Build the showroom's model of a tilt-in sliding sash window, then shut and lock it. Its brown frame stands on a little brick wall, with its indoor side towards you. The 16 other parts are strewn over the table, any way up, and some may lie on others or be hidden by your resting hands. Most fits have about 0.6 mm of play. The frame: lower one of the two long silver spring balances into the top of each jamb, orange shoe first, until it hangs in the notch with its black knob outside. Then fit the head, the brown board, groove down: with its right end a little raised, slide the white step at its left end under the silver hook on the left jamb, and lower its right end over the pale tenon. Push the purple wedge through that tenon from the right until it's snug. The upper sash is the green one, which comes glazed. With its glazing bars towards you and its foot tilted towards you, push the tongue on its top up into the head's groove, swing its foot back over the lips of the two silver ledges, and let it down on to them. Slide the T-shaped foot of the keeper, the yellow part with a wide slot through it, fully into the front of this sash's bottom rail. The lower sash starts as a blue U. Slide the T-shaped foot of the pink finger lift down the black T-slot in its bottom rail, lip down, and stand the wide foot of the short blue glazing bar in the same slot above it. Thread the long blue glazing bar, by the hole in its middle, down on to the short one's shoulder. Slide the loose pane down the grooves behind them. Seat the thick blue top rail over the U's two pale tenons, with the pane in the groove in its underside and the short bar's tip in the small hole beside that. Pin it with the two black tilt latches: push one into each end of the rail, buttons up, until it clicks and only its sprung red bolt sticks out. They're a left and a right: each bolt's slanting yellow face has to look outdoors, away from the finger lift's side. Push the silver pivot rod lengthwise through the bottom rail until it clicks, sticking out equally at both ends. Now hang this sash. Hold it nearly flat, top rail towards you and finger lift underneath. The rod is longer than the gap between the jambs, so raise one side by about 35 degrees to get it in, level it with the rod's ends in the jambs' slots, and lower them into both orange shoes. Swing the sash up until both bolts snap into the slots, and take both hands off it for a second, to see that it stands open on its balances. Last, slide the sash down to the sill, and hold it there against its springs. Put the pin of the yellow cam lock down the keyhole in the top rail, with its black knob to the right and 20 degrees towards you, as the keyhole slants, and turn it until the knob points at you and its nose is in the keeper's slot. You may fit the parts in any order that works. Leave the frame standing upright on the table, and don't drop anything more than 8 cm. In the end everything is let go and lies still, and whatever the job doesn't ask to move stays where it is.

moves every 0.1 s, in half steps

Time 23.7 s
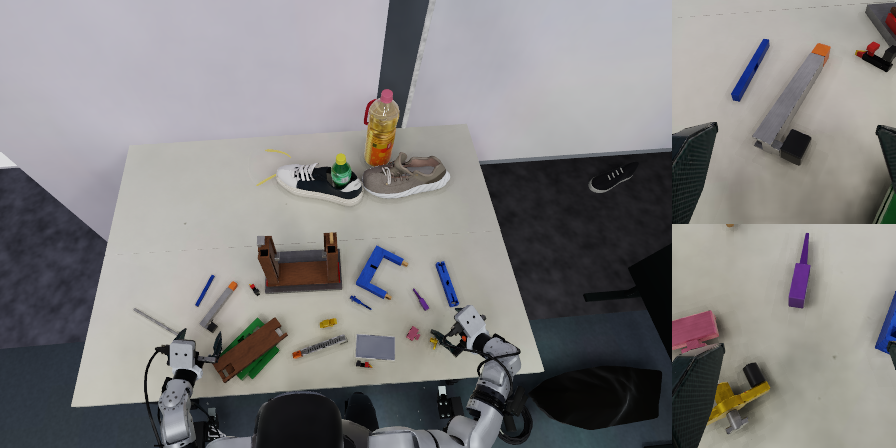C562 R572747309450560562578500563082e569712242 L423741300507537593600502492082e435725216

R503482497497506497500 L489484496491500501500
R504466495493512495500 L478470491484498502500
R507440494492518493500 L468450487475498503500
R508426497492522493500 L461442484471496503500
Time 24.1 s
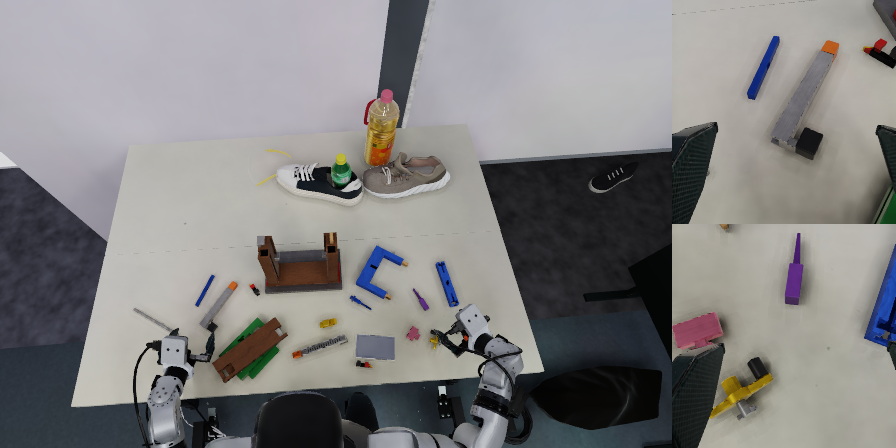C562 R574741307457566562582499557082e570709239 L420735299506547588600504491082e429721219

R509416495489526491500 L452434481462496502500
R509412493489528491500 L448430475458494503500
R511408489487532488500 L447430472457492500500
R513406488486534488500 L447434470458490498500
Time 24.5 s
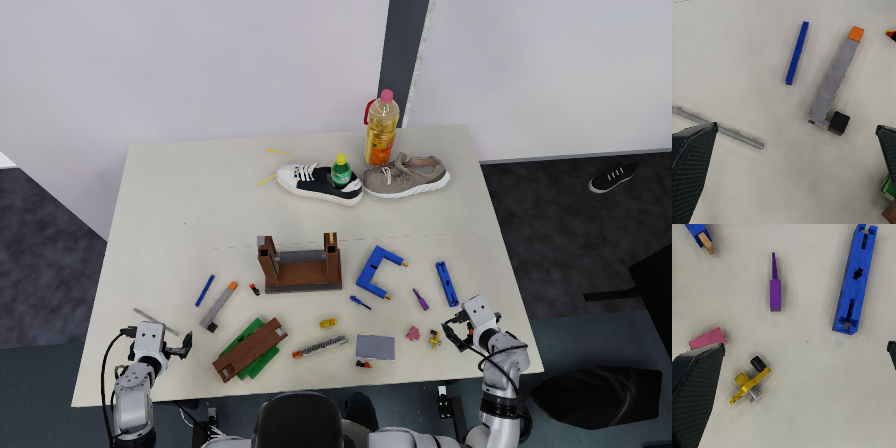C562 R576726306473574562590496544082e573699238 L411722296502567574599508491082e417705228

R514404486485536490500 L447434472460490499500
R517404483485538490500 L447432477461492500500
R515414484486534492500 L455442482468492498500
R515424484488530493500 L460452486477492497500
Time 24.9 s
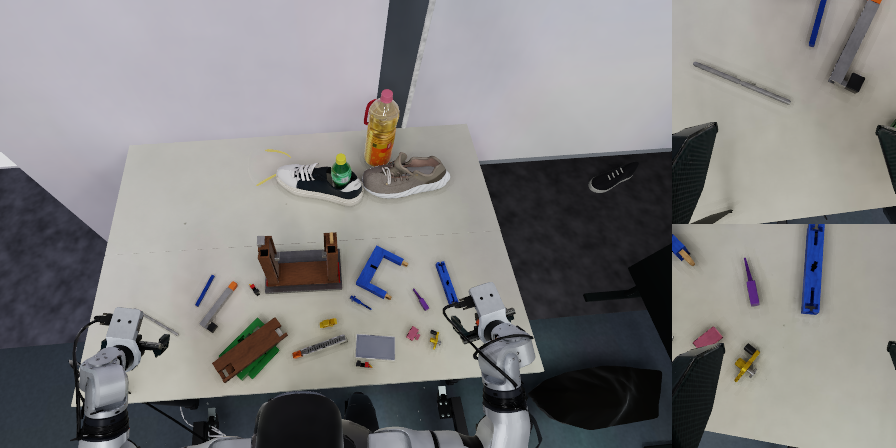C562 R578709304492581559596490527082e574686242 L404711291500583556599507490082e413685232

R511456489492520499500 L471470493490492498500
R509486493495512502500 L481480499
R505500498499506504500 L491484505506498500500
R504498500 L491486505506498502500
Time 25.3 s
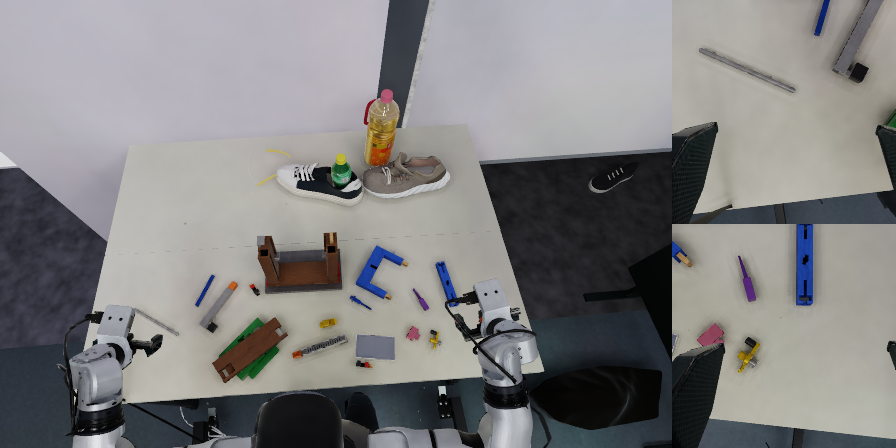C562 R578706303495583556597491522082e573681243 L402709291500585553600505492082e414680233

R504496500 L492488503506498502500
R504496500 L493492501
R504496501 L497494501
R504496501
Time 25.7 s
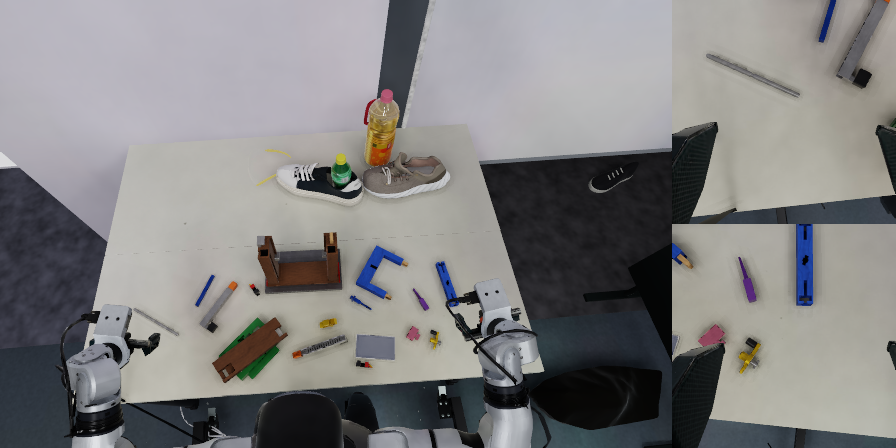C562 R578705303495582557597491521082e573681243 L401708291499584554600506493082e414680233

hold
hold
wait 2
R481504499501492503500 L520502504499508497500
R460508499500482504500 L541504506500518494500
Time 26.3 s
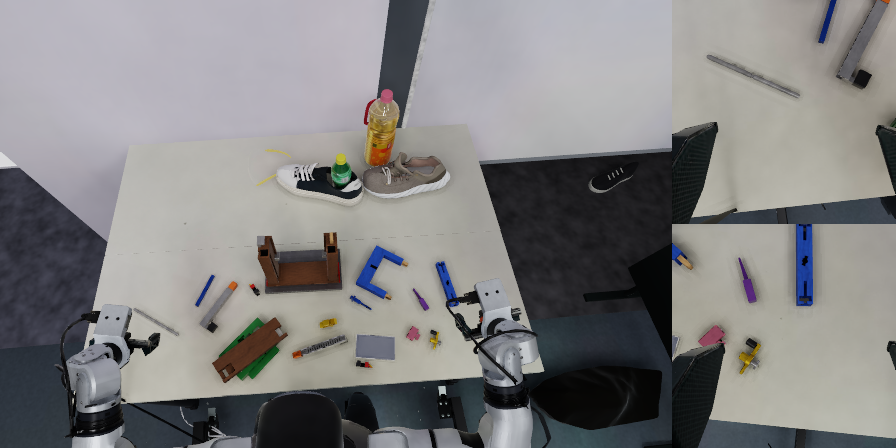C562 R578706303494582557597492522082e573681243 L402708291500584555599506491082e414680233

R435508500501472509500 L567506510502528490500
R420508500502466512500 L582508511503536488500
R412512499500462515500 L588510512503538486500
R408516498498460514500 L591512511503540486500
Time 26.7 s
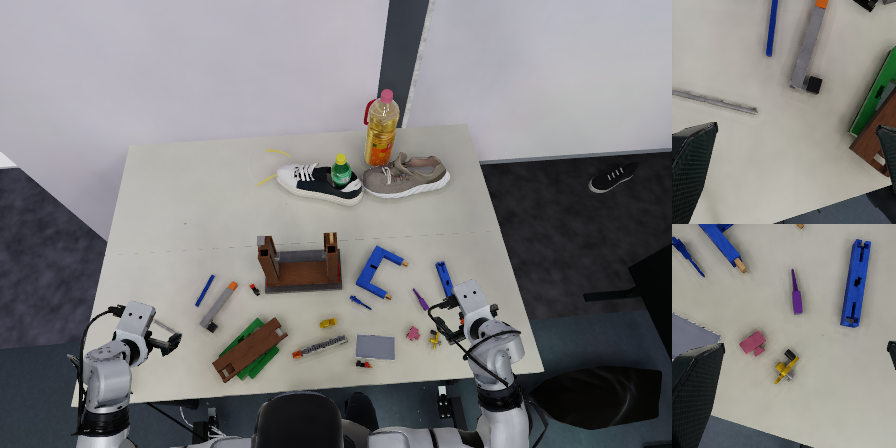C562 R565707303478581555591497541082e573684244 L414709293515582555596501472082e413681233

R408516498498460514500 L592512511502540484500
R413516497497462512500 L589512510502538486500
R439514495496472509500e500494500 L562510506500526489500
R448514494497476507500e499488497 L552506504501522492500
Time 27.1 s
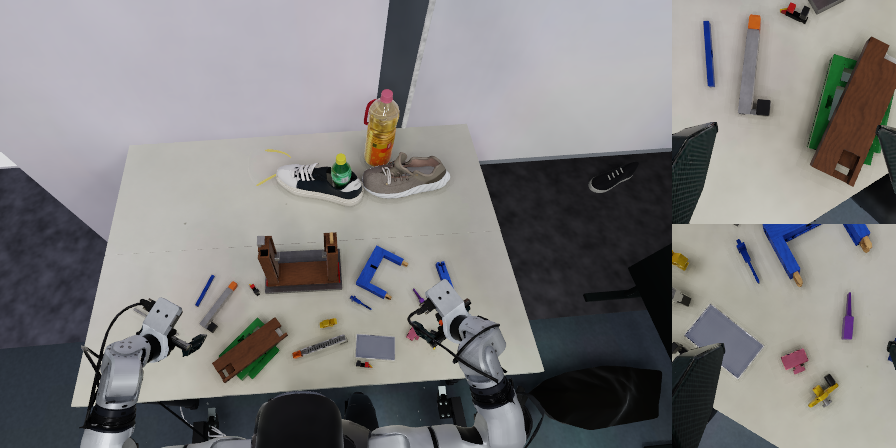C562 R552709303464580548582502558082e573684246 L427710295531580552589496454082e413681234

R449508497500478511500 L548504504501520492500
R445498502504478510500 L550504505502522490500e504484501
R456504497501482509500 L544504503501518492500
R465506497500484506500 L537498504503514493500
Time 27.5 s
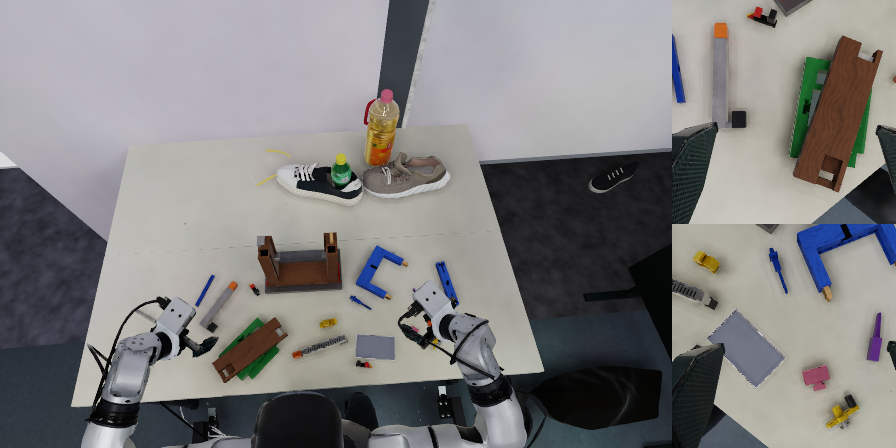C562 R546710303457578545575504566082e573684246 L433712295538580547584493446082e414680234

R470504499500488506500e498490499 L534490507506512491500
R473502498500488506500e498488499 L528496505503510493500
R475500498500490506500 L525500503500510494500
R476500501500490506500 L523500503500510494500
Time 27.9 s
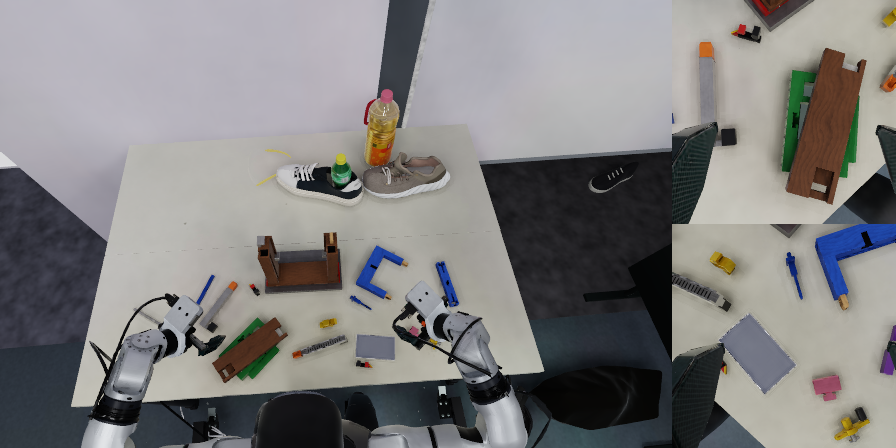C562 R541710303453578541571506571082e573682246 L437711296542578546579493440082e414678235

R477500499500490506500 L523500503500508494500
R481500499500492506500 L519500501500506494500
R487500499500496504500 L513500501500504496500
R489498500 L507500499
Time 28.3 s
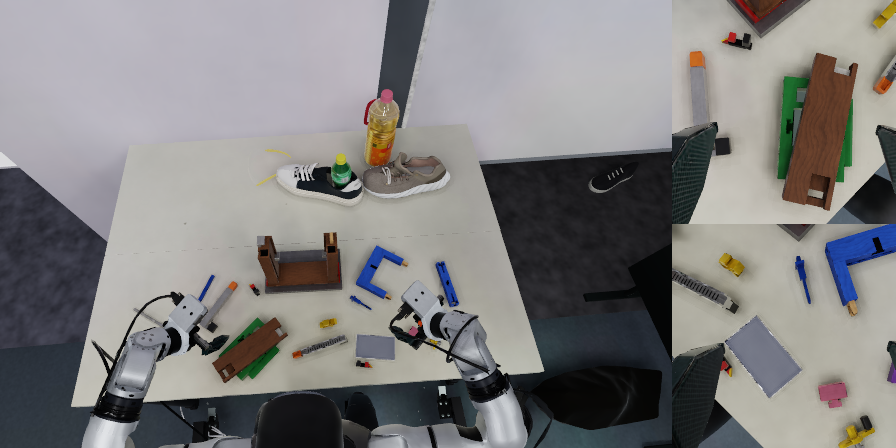C562 R540711303451577539568507573082e573681246 L439711296545577545577492437082e415677235

R492498499 L507500499
R494496500 L504500500
R494496500 L504498500
R494496500 L504498500
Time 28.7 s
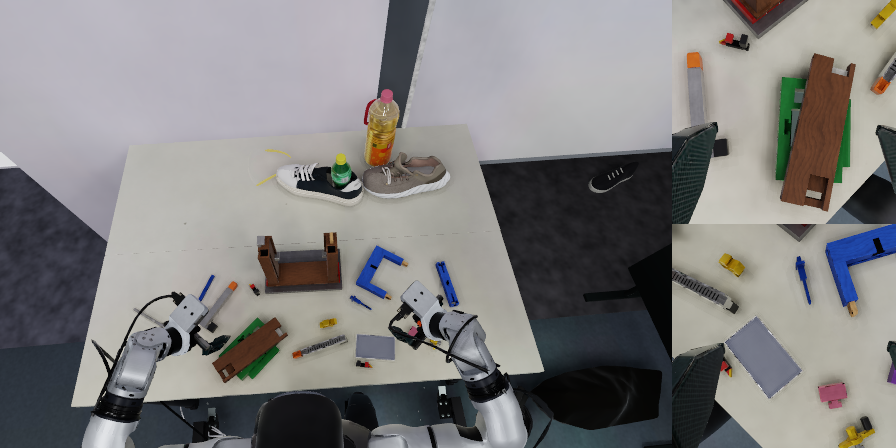C562 R539711302450577539568507573082e573681246 L440711296546577545577491437082e415677235

R496496500
R496498500
hold
hold
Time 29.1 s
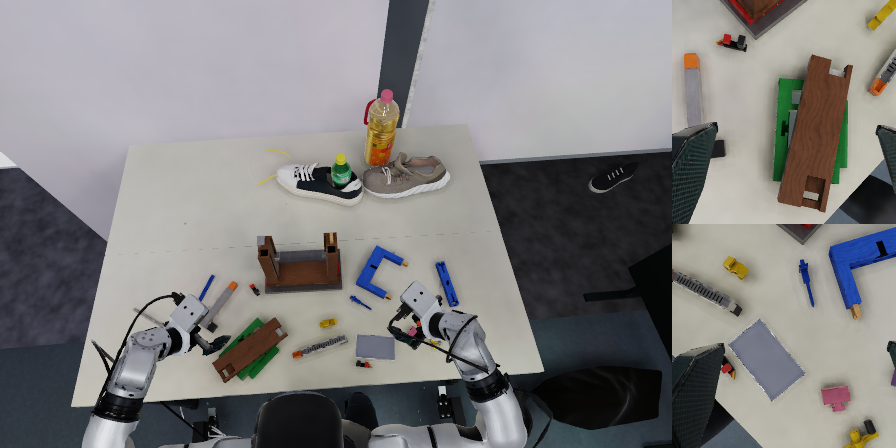C562 R539711302449577539568507573082e573681246 L440711296546577545577490437082e415677235

hold
hold
L478522506507492505487
L458542513511484509487
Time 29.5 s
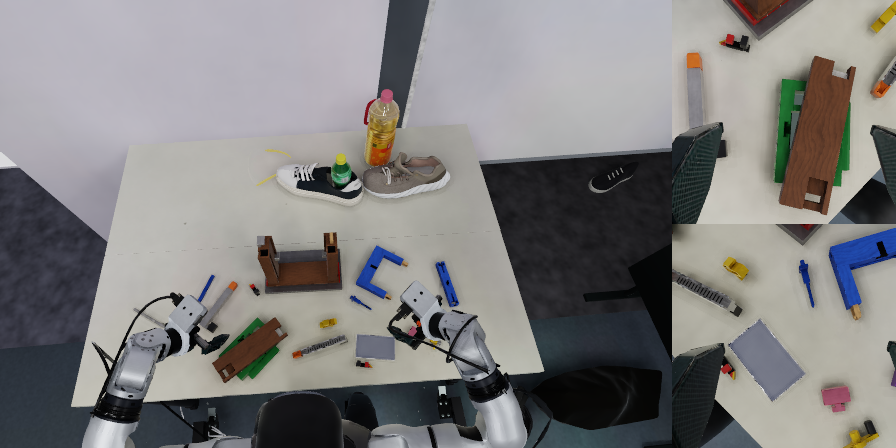C562 R539711302449577539568507573082e573682246 L440712296546576546578490438076e414678235

L456542513510486513493
L458548513507488514500
L457558515506488511500
L455570516507486509500
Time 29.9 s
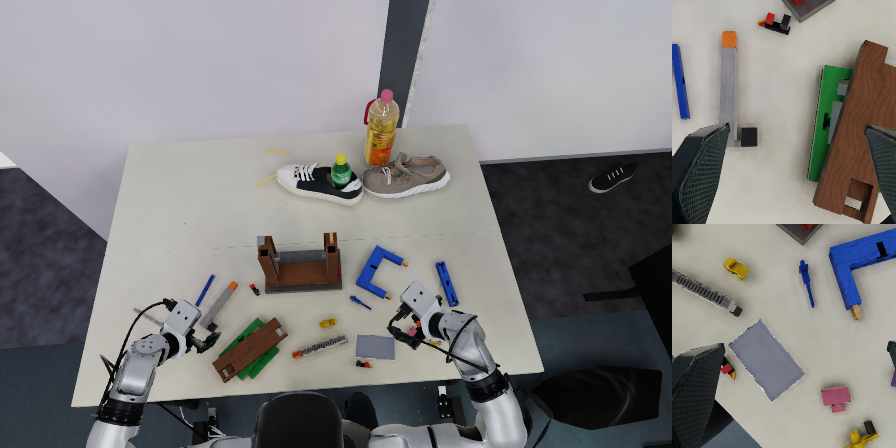C562 R538711302449577539568507573082e573682246 L431722299537576554584498446069e413684233

L468548511506490507500
L472552506500496506500
L472562506496498505500
L474558505496498505500
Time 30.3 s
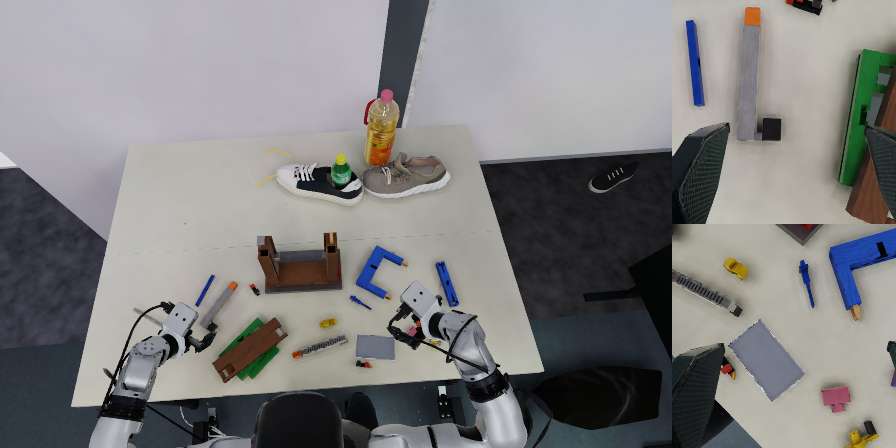C562 R538711302449577539568507573082e573682246 L427730301533576556586500449069e413686233

L477558497491500505500
L479558494486502507500
L479556494486502507500
L483550489487502506500
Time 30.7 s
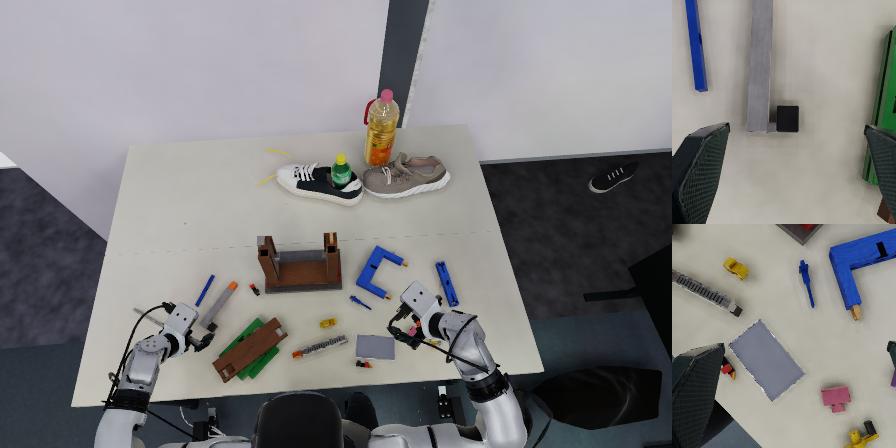C562 R538711302449577539568507573082e573682246 L423740302531579553586500449069e413690236

L483540489486502507500
L484528496488502508500
L486524498488502508500
L487524495489502506500
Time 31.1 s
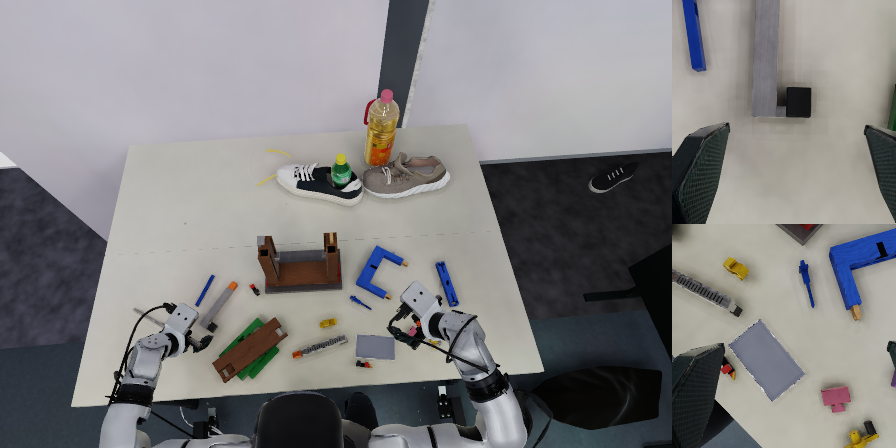C562 R538711302449577539568507573082e573682246 L421744301529583548586499449069e413692238

L489520496491502507500
L489518496491502505500
L490516498493504506500
L492514499493504506500
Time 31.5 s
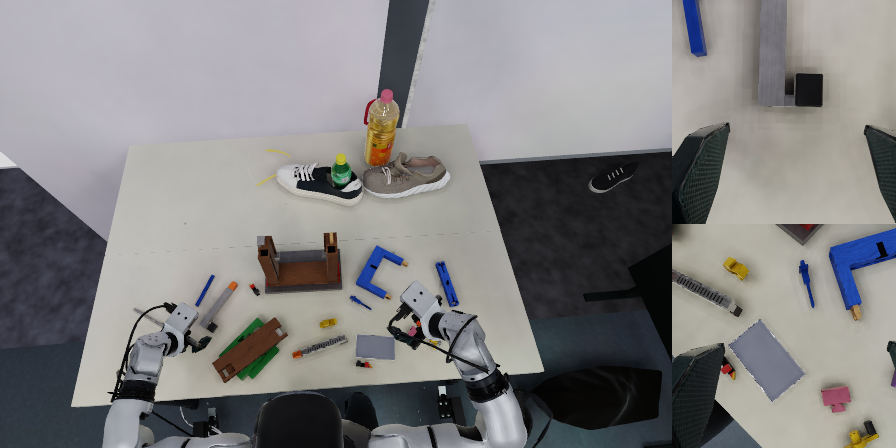C562 R538711302449577539568507573082e573682246 L419747301527586544586499449069e414694240

L494508498496502505500
L498504499
hold
hold
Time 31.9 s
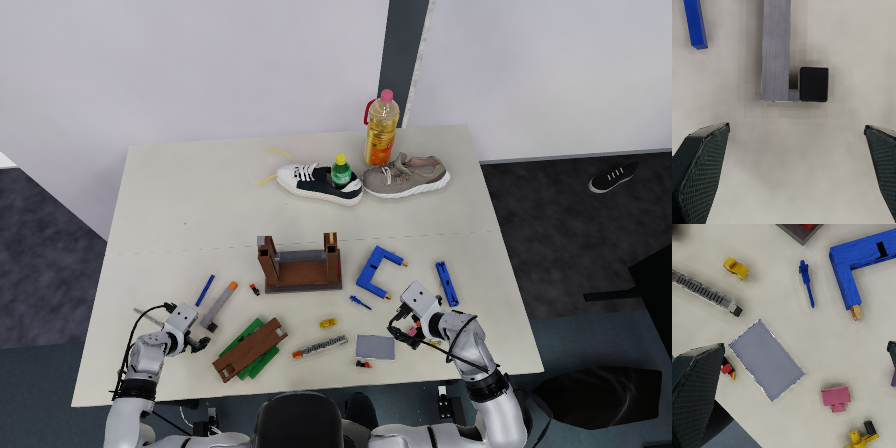C562 R538711302449577539568507573082e573682246 L418748301526587542586499449069e414695241

hold
hold
hold
hold
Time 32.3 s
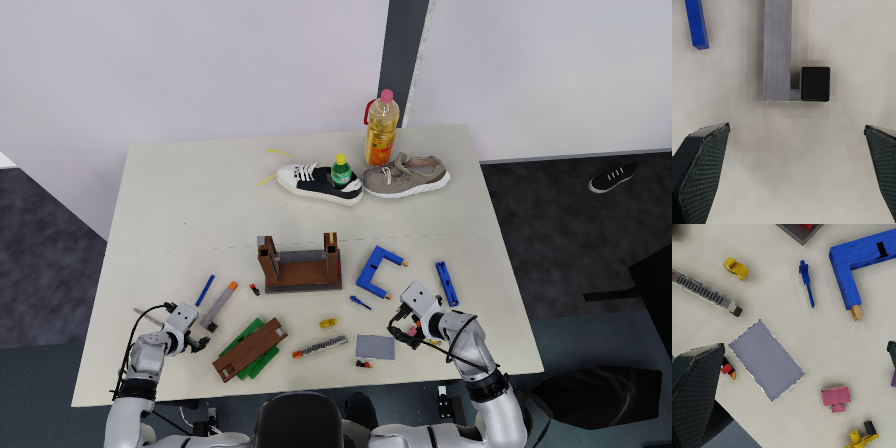C562 R538711302449577539568507573082e573682246 L418748301526587542586500449069e414695242

L507518509501502498494
L511536520499502497494
L509540521
L501536513
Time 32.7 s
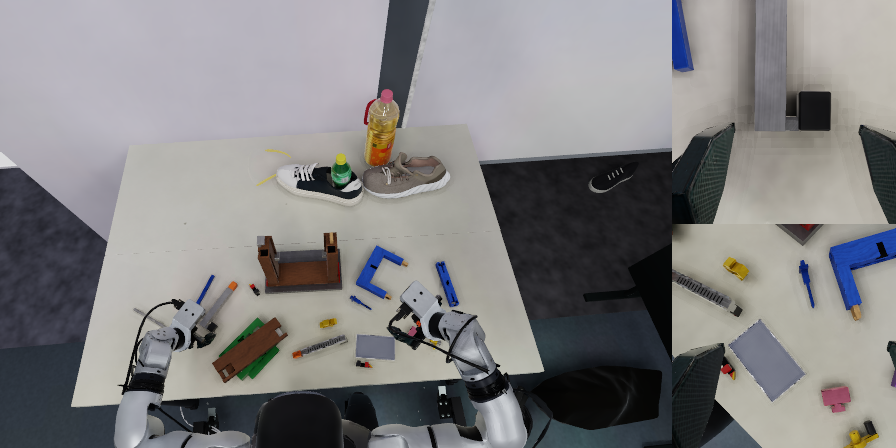C562 R538711302449577539568507573082e573682246 L421753304528586542585498448064e415699245

L500528506
L500522506
L499512504
L499506504
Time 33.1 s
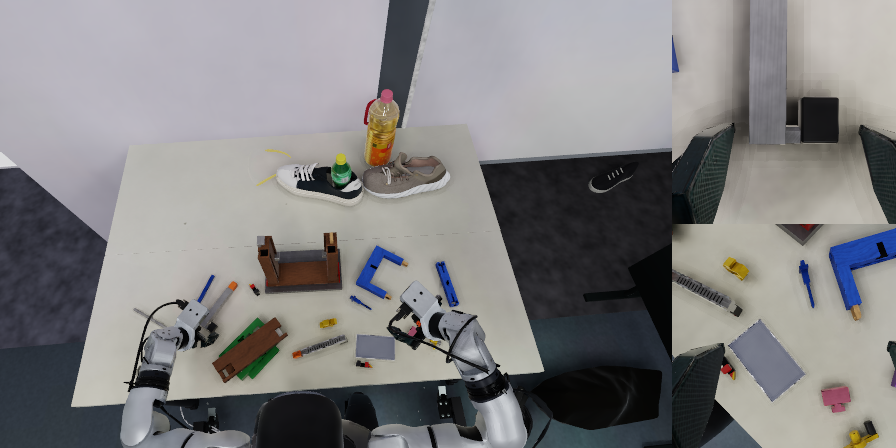C562 R538711302449577539568507573082e573682246 L421757305528587541585498448064e416702246

hold
hold
L500502500502500501460
L500502500502500501460
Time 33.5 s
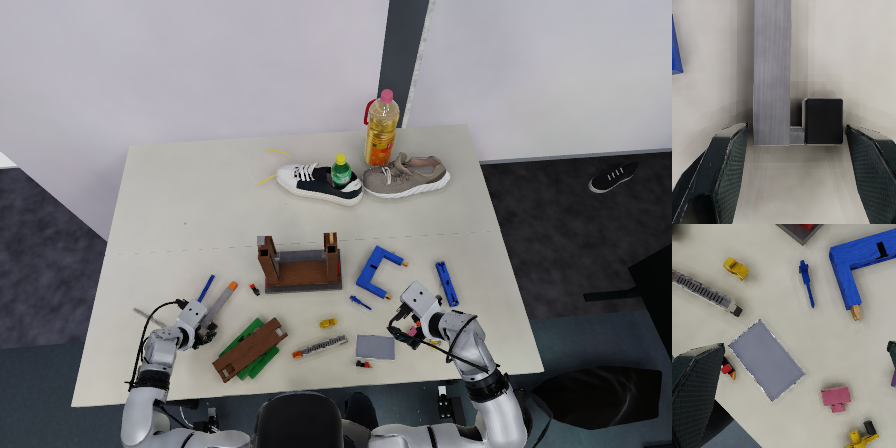C562 R538711302449577539568507573082e573682246 L421757305527587542585499448046e416702246

L500500500501500498460
L501500498499500497460
L501500498501500498460
L500500500500500500460
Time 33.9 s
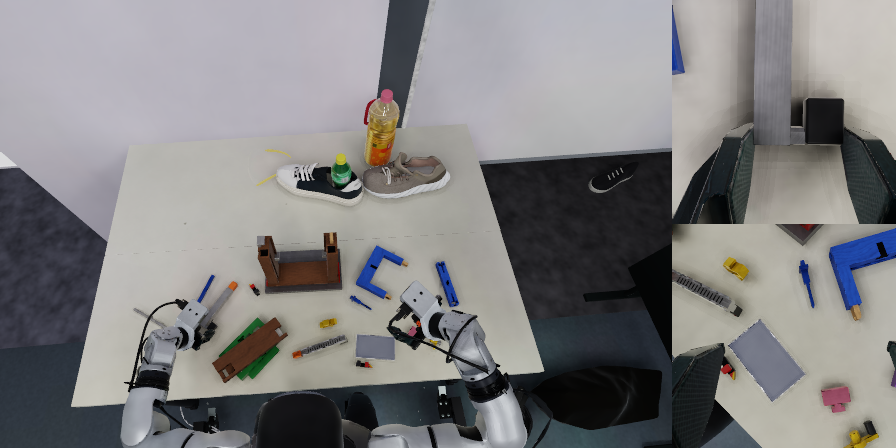C562 R538711302449577539568507573082e573682246 L421757305527587542585499448041e416702246

L500486500
L501472498
L502454501
L504440506
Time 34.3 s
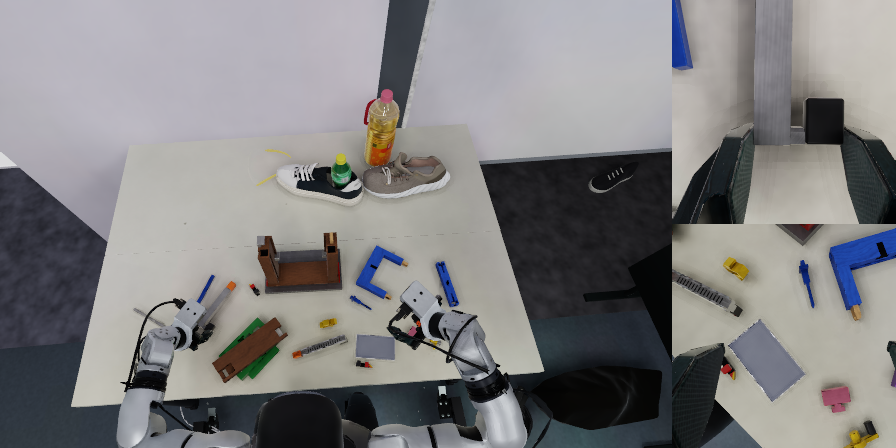C562 R538711302449577539568507573082e573682246 L420752305526587541585499448041e415700245

L504456506
L505476504
L503490503
L500490504
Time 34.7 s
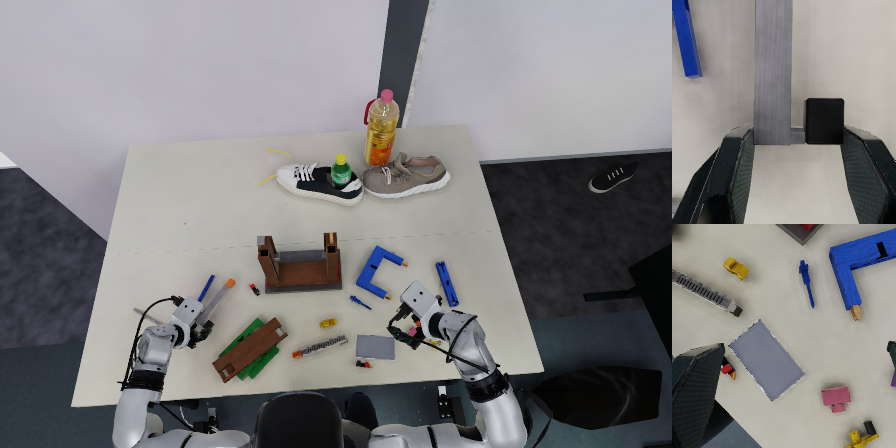C562 R538711302449577539568507573082e573682246 L421749305527587541585499447041e415697245

L500492504
L500492504
L500494504
L501496503
hold
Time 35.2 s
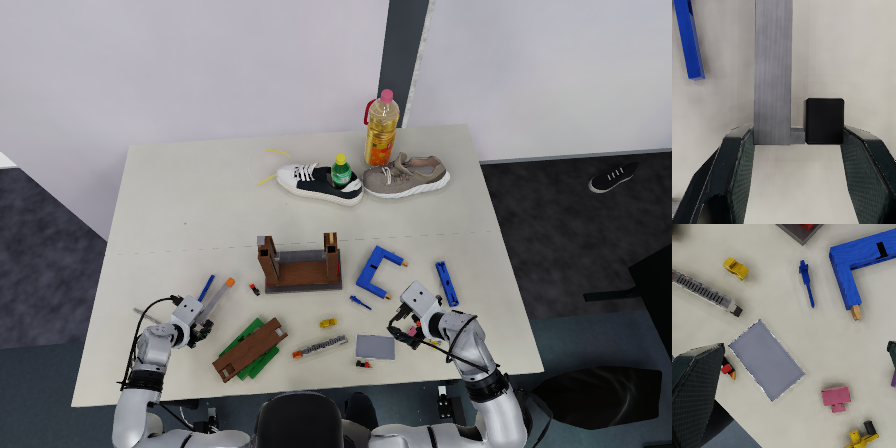C562 R538711302449577539568507573082e573682246 L421748305527587542585499448041e415697245

hold
hold
hold
R481496510507492503478 L504480512505510504490
R462492519514484503478 L508458523510522508490
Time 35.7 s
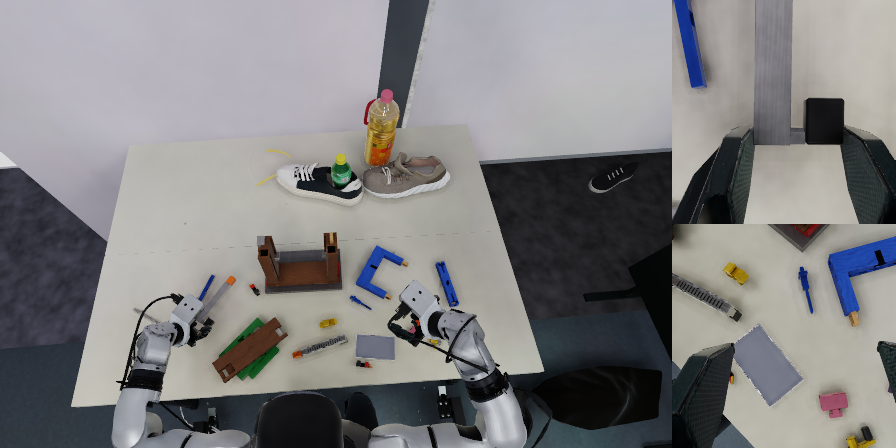C562 R538710303449576540567506574072e573682247 L422747306528586542585499447041e415697245

R445492525520474504488 L508440529514530514490
R439498527520472504500 L504438527512534518490
R458506518512480503500 L501458518507524514490
R462508519511482500500 L496458516509522516490
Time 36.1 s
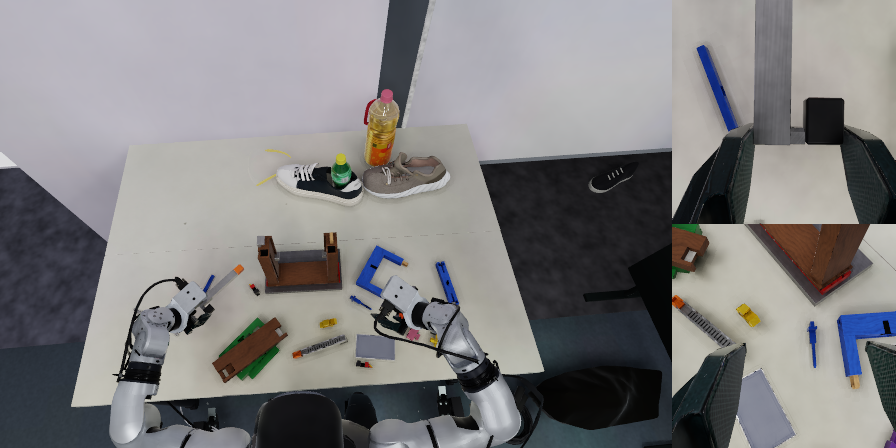C562 R527706308439567541554498584060e572683251 L424735312531584545572510432041e415693248

R455504525517478500500 L492448514511524520490
R459500522515480500500 L494452515510520517490
R459502520515480500500 L492450514510520517490
R454496524519478501500 L490442515511522520490
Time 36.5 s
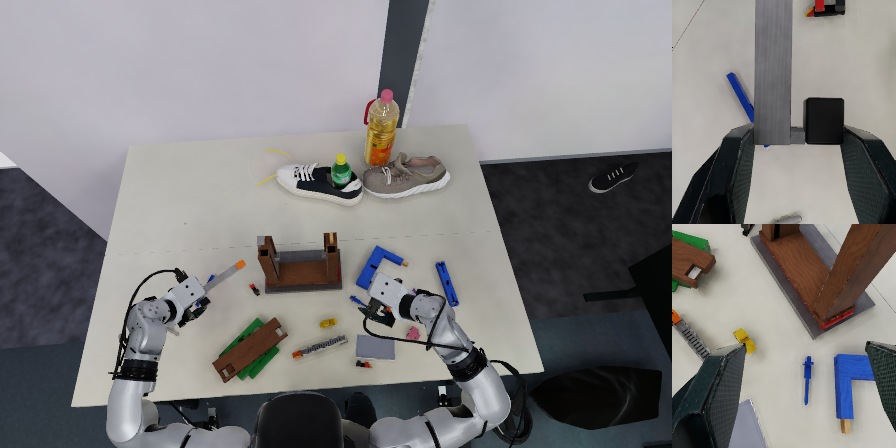C562 R518706312431562539541489590060e570687258 L424724315529583547560523423041e415689249

R459496522517482500500 L488448513511520520490
R460496525520482499500 L484448509511518522490
R450494527522476500500 L482442508513520522490
R456494523519480501500 L484448509511516520490
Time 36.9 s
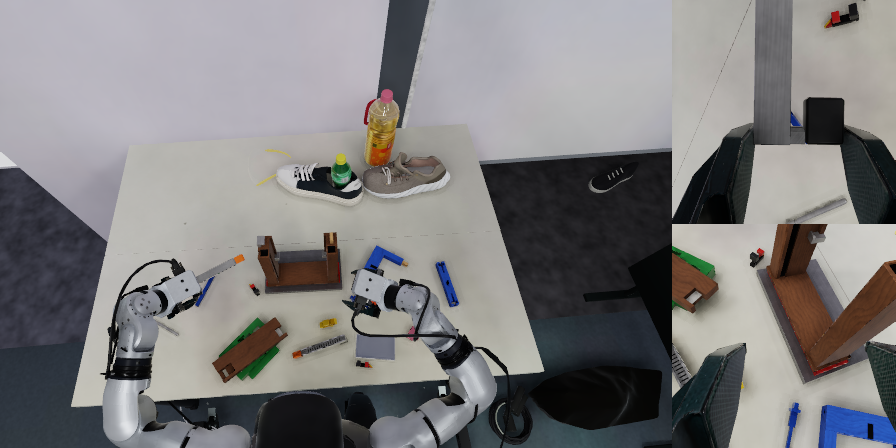C562 R509704316425555536529478593060e566690265 L422713317527582551546536419041e416686250

R457494526519480501500 L482448508511518522490
R450492527521476502500 L480440507514520525490
R456492523519478501500 L483452506511514520490
R455492525522478500500 L482454501512514524490
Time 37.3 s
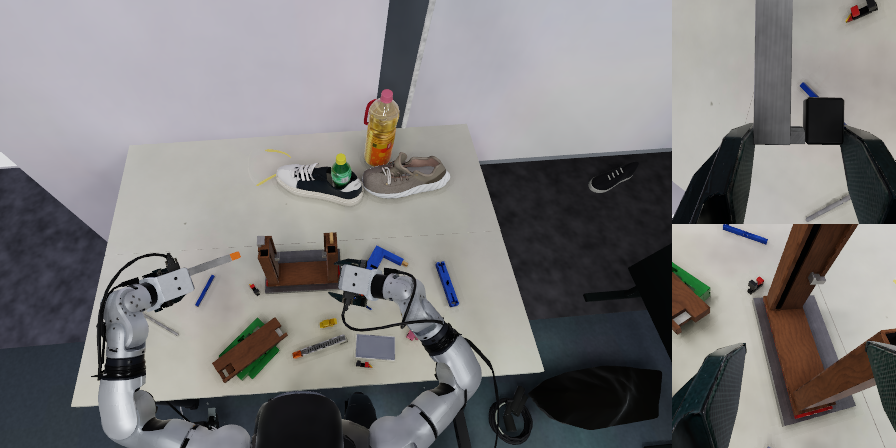C562 R501702320420550532519470594060e562693270 L420704318523580555533547418041e416683251

R446490528525474502500 L481442503515518528490
R431486533529468503500 L479430504519522533490
R432486535532468502500 L481434505519522533490
R432486535532468502500 L487444506516522535490
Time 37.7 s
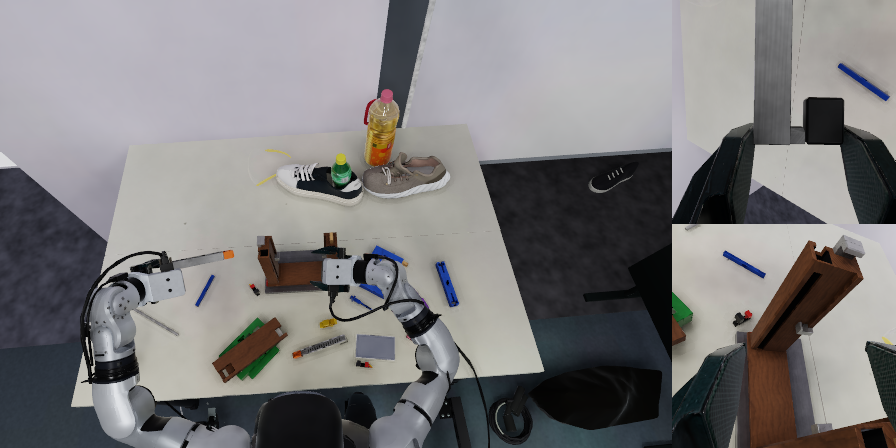C562 R488699326412541523502455589060e552695278 L417690319516576562511561422041e417679252

R432488535532468502500 L491448507514522536490e508474507
R440488532528472500500 L496454509514522536490e510474508
R448490528526474500500 L498466510509522536490
R461492521522480500500 L505478515507522537490
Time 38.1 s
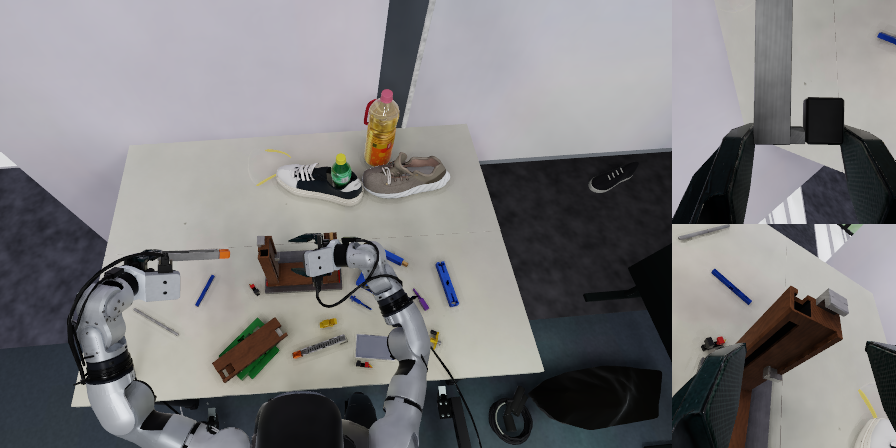C562 R477697332408536514490441580060e539694284 L416679320510572569486570430041e418675254

R468496515518482499500 L510474517508522538490
R482498508512490498500 L517478517508522538490
R491496501507494499500 L520480519508522538490
R497494497505496498500 L529482520506524539490
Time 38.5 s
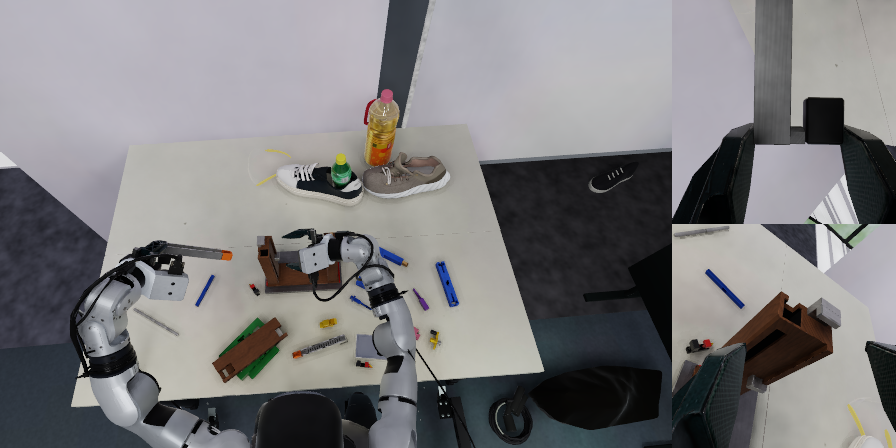C562 R475698334407535512486437577060e533692286 L419674323505568573460568438041e420673257

R494494493 L532482522507524537490e516476513
R493492495 L536484523506524539490e515474510
R490490492 L540492523504524538490
R493494495 L544500524502524538490
